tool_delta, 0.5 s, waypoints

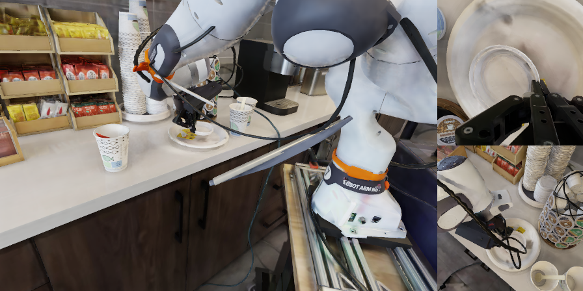R -59 350 765, 21 93 28, -61 35 -71, 2. Camera 397, 4 47 88, 100 -9 0

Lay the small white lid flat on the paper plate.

R510500498497501496498
